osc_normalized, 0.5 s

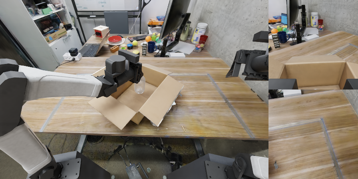R 329 -422 226, 72 -15 -68, -21 -98 -2, 74. L 413 7 175, 78 -60 -18, -60 -80 1, 20. Camera -45 25 542, 68 2 -73, 2 -100 -1

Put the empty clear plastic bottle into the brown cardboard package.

[0.000, 0.000, 0.000, 0.000, 0.000, 0.000, -1.00, 0.008, -0.017, -0.101, 0.000, 0.000, 0.000, 0.65]
